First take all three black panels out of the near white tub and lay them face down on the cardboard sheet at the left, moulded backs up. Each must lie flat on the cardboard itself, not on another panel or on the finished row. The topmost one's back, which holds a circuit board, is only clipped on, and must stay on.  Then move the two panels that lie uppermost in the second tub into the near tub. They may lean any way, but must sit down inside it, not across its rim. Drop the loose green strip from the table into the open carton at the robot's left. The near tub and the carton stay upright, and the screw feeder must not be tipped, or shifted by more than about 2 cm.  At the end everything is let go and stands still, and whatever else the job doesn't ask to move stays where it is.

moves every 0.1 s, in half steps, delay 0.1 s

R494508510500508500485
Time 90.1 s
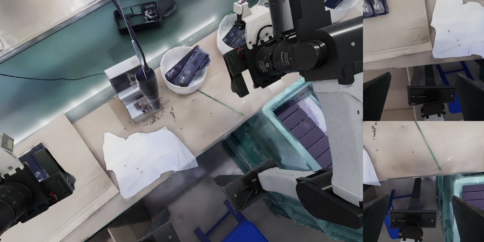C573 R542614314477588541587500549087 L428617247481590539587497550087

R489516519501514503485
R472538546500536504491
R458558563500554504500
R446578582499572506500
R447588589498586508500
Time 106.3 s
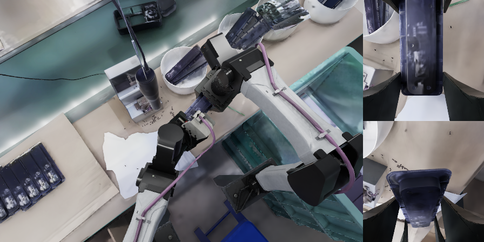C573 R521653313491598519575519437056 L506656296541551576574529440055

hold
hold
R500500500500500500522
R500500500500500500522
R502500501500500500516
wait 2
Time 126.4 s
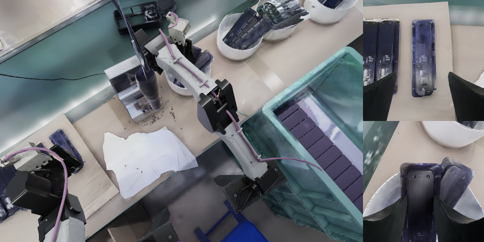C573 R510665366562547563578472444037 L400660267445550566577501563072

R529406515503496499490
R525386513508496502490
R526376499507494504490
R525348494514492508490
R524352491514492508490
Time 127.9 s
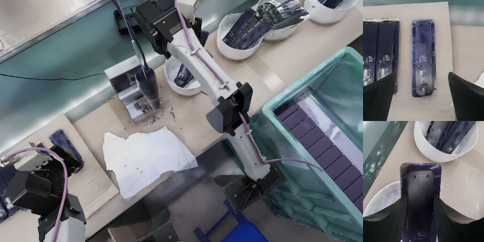C573 R514642365555551566583474451037 L400660267445550566577501563072

R507476500505502499490
R503488499
hold
R496508502
R497512501
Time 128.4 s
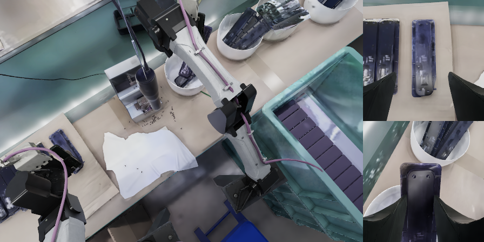C573 R516637365556548568583476449037 L400660267445550566577501563072

R497512501
R497512501
R497512501
R497512501
R497512501
R497510501
R500510493497496501490
R503510488496494502490
R514500464492486502490
R519470448494478506490
R527452428492468509490 L494498487498494496500
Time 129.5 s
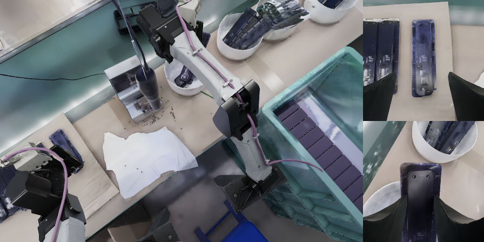C573 R516645363553550568584475453037 L400660267445550566577501563072

R531454413489462510490 L486494473495490492500
R533472394483450509490 L465484437490478482500
R532488380478440510490 L443466415487468478500
R536494358472428509490 L423440398488458477500
R536496347472420511490 L414430391488456477500
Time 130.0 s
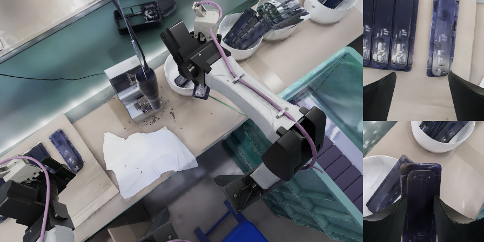C573 R526640343530558575595480477037 L395662250446568549565497576072

R532498340472414516490 L414436379485452475500
R530502341471410518490 L417452374482450471500
R507510344470406519490 L432468369481450473500
R487518341470400519490 L439472361484450476500
R448526345475400518490 L456472355489450487500
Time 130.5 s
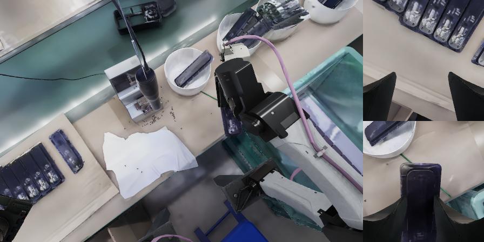C573 R536638312488572569596491527037 L383653220451585520533497594072

R421530348482404515490 L465474351495450497500
R386534360487412511490 L486480347497452501500
R365538371491420507490 L500480348499454502500
R357540389494434506490 L508476358499456502500
R356540402495444504490 L513476368499460502500
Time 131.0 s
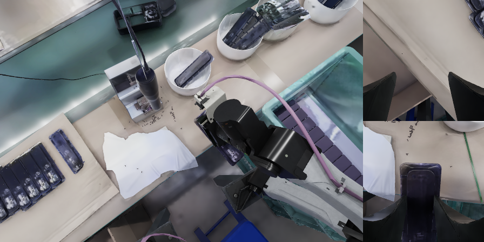C573 R514643287450573547567498574037 L380651187450586500497499600072

R359542412496452500490 L510480406499472502500
R364542416497454498490 L502480434498482503500
R363534418497454501490 L497478470500492504500
R355516418499452506490 L493478489
R350508415499448509490 L492478498
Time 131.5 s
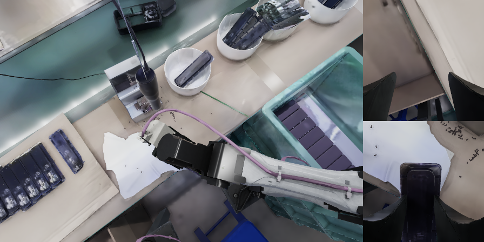C573 R484654272441575529542498591037 L383651173451587492482499598072

R349508410500444507490 L491478499
R350512404499440506490 L491478499
R349512401499438506490 L491478499
R349510401498438508490 L491482499
R349510398498436508490 L496492500
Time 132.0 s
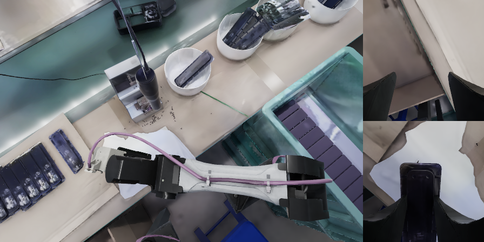C573 R454661259435575512514497599037 L382648173450586492482499598072

R348508396498434508490
R350510392498434508490
R362510395498436508490
R370510397498438508490
R389506406496442507490
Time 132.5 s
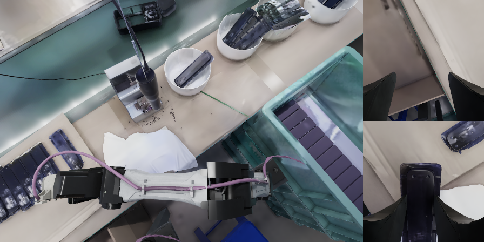C573 R423667244434575491482496598037 L382648173449586492482499598072

R402502411496446507490
R425496423495454509490
R443492431494462510490
R470488445495472509490
R484484453495478509490
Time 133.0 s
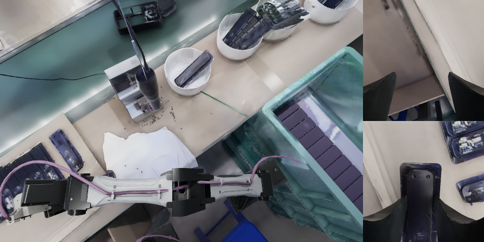C573 R408670237437575479464496593037 L382648173449586492482499598072

R495484457494482506490
R499486460495482504490
R500490461493484503490
R500494461493484503490
R500496465495486501490
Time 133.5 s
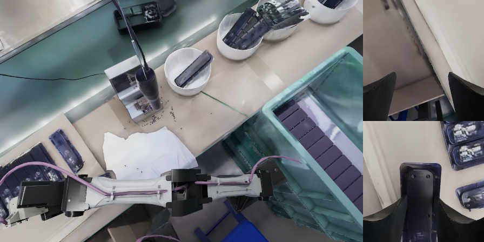C573 R408669235437574476461496592037 L382648173449586492482499598072

R498496476496490502490
R499498490
hold
R500500504
R501502505
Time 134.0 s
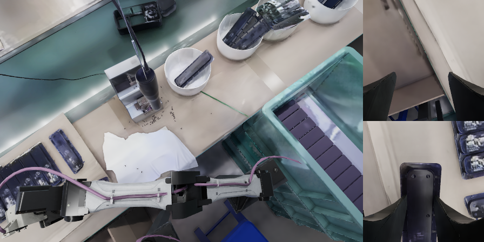C573 R407668231437572472456497590037 L382648173449586492482499598072

R501502505
R501502505
R501502505
R501500505
R501498505
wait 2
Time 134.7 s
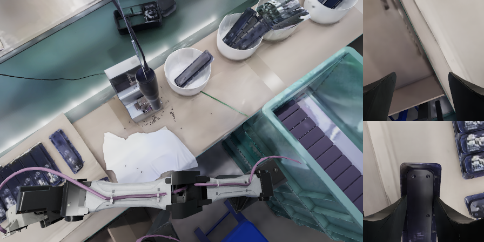C573 R408669231437573472456497590037 L382648173449586492482499598072

R500494500
R500494500
R499494502
R498504496502498501490
R496514488503494499490
R494524483504490500490
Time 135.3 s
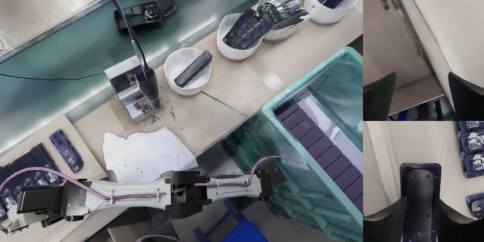C573 R408669231438573472456497590037 L382648173449586492482499598072

R490536478504488500490
R489542475503490499490
R489542475501492498490
R489532479
R487520483
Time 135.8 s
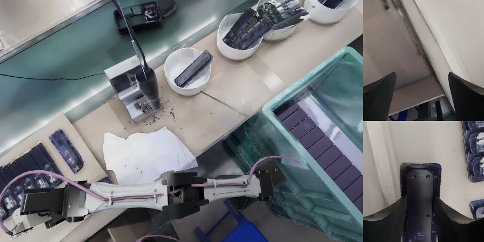C573 R407675229440574471452496588037 L382648173449586492482499598072

R490516485
R492516486
R492520486
R495524485
R495522485
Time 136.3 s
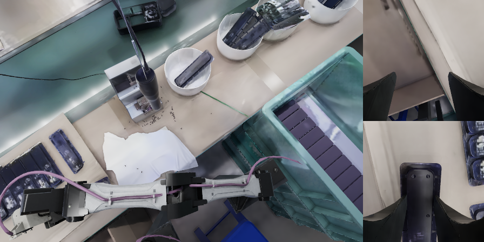C573 R406676229439574471452495588037 L382648173449586492482499598072

R497518486
R497518486
R497518486
R497518486
R497514486
R497504489
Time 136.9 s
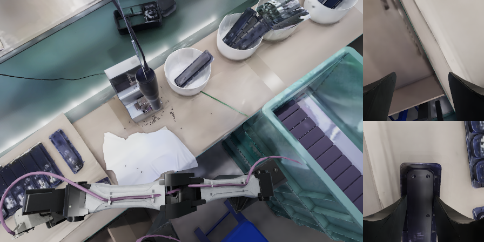C573 R406679229440574471452495587037 L382648173449586492482499598072

R498494492
R500496496
hold
hold
hold
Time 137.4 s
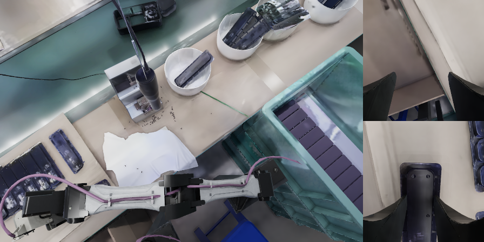C573 R405678227440574470451496587037 L382648173449586492482499598072

R501498503500500500535 L500500500500500500505
R501500503500500500535 L500500500500500500505
R501500503500500500526
hold
hold
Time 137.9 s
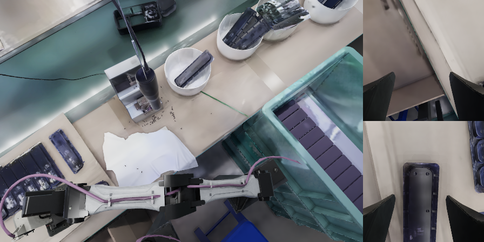C573 R405678227439573469451496587071 L382648173449586492482499598075

hold
hold
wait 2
R499482502501500503500
R496464502500500507500
R495436501500502512500
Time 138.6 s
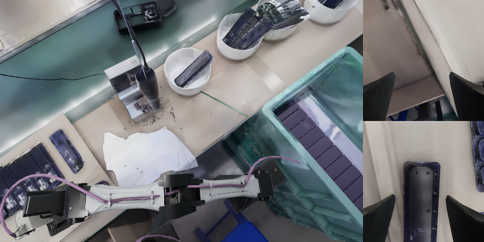C573 R405679227440574469450496587071 L382648173449586492482499598075

R495406501498502515500
R505386508498506520500
R518380513497512521500
R553396529496528514500
R578420542497544505500
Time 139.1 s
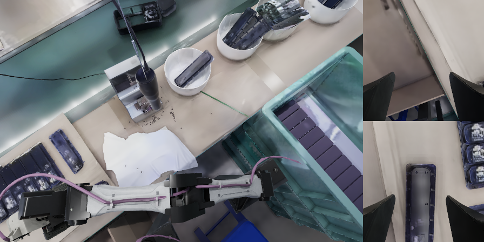C573 R408666228433567469453493588071 L382648173449586492482499598075

R607442559495560497500
R620450572495572497500
R631450581495580497500
R634442584494586499500
R633440586495588501500
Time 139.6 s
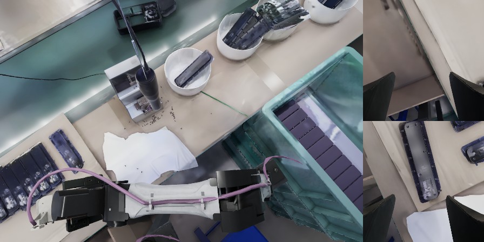C573 R432659237429570491483496598071 L382648173449586492482499598075

R633444586493590503500
R639452587495590501500
R641454588495592501500
R640454590496592502500 L503498514500506500500
R638452589497592505500 L507498527500510500500
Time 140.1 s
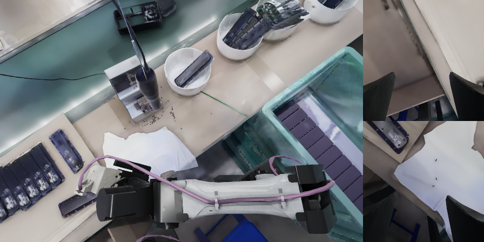C573 R463650250436574522531498595071 L382648173449586492482499598075

R635454594499594506500 L518494567501524503500
R633456600500596507500 L532490603500536504500
R630460610500598507500 L548488638501548505500
R627464615502598508500 L554490648500554507500
R618470626506596510500 L559496651501556505500
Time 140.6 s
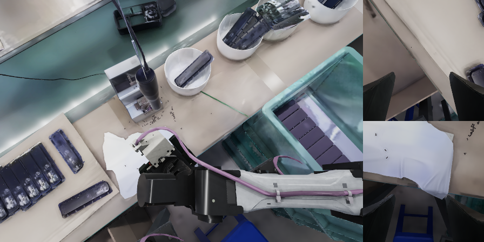C573 R496642268463578550579498561071 L385645193445584504506499600075

R613476630507590511500 L562500651502556504500
R603486640509588508500 L569500646501556505500
R597496646508584502500 L577500641501558505500
R578508651504582500500 L588500634503560507500
R561518655501578498500 L595498626503560507500
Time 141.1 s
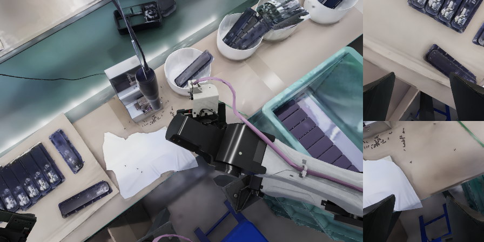C573 R517641296494578563600501508071 L398642225449581528547498589075

R534522658495578509500 L607500617506562506500
R518520657490578517500 L616500611506564506500
R502524657487578525500 L627502596507564504500
R490534657485578526500 L633504589509566505500
R486540652485576526500 L638504580509566505500
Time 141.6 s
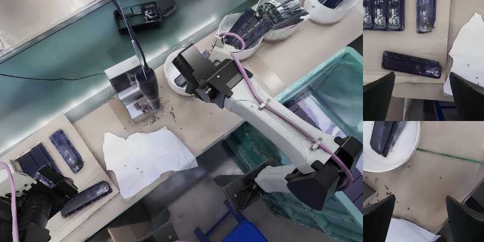C573 R521649327519584550590505457071 L421640249464577553581498559075

R483542653485576526500 L642506578507566504500
R484538640487572525500 L634508568507560504500
R486534629493566524500 L622510561505554503500
R489524596496552519500 L590512540503540502500
R493518575499542513500 L565512524502528501500
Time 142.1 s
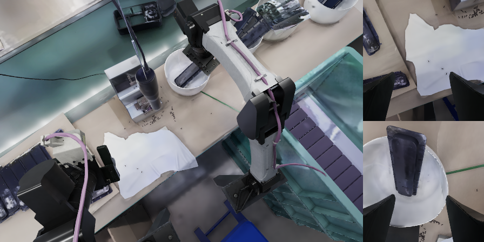C573 R518658353525593529564507424071 L447638265487572568598498521075

R497508545502528508500 L534516509499514502500
R501506529505518503500 L521518501497508501500
R510504515503512499500 L511518497
R512504512502510497500 L508518495
R513508513502508497500 L507518497
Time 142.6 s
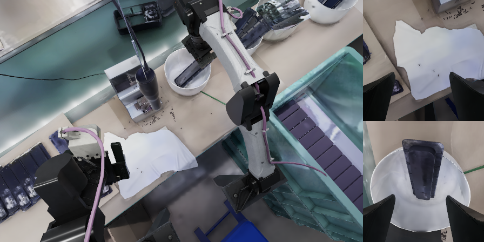C573 R516657357523594527557509418071 L451638266490571569599499516075

R513510513502508497500 L507518497
R513510510500506496500 L505516496
R511508509500504496500 L502510497
R509502505
R507496504
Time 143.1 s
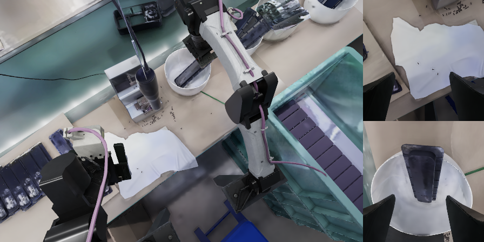C573 R517660358524594525555508417071 L452640266491573568599499514075

R506494501
R504496500
hold
hold
hold
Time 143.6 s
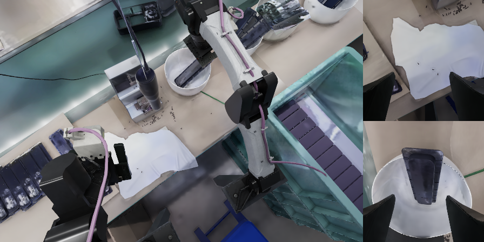C573 R518659359525593526554509417071 L452640266491572568599499514075

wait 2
R500512500498500499500
R500526500498502496500
R499544502496504495500
R498556503495504492500
R498558503492504493500
R497560501491502492500
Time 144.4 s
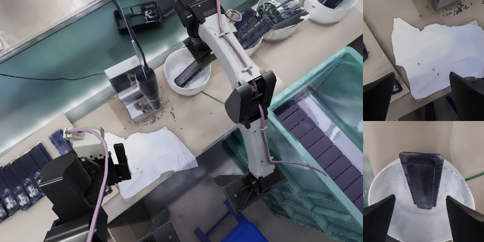C573 R518664359528593525553506416071 L451640266491572568599499514075

R497552498490500494500
R496540500491500495500
R496530500493500496500
R493524503
R493518503
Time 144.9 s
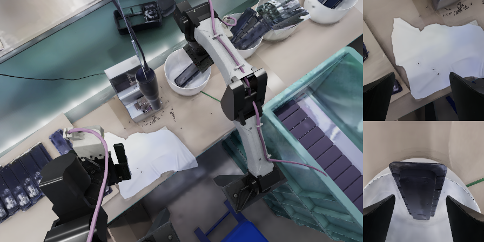C573 R519672359531593519553500415071 L451640266491572568599499514075

R492514502498500499500
R494514499
R492516502
R495514501
R494514499
